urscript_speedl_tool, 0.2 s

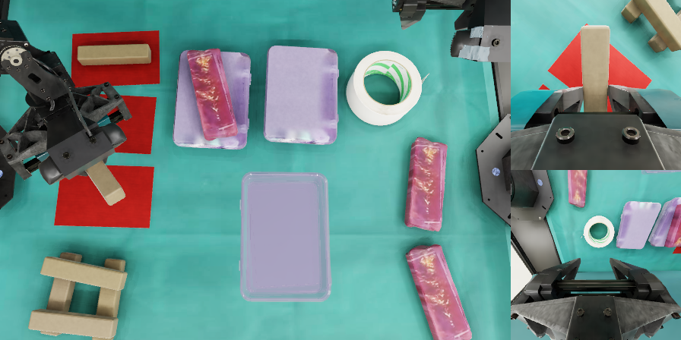R 242 487 297, 0 100 0, -100 0 0, 65. L -214 587 132, 11 92 -38, -79 -16 -60, 25. Camera 680, 3 98 21, 100 -3 0

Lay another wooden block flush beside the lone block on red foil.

speedl(in_tool([0.000, 0.000, 0.000, 0.00, 0.00, 0.00]), a=5) # right
rq_move(0) # right
speedl(in_tool([-0.078, -0.063, -0.034, 0.25, -0.18, -0.66]), a=5) # left
rq_move(199) # left
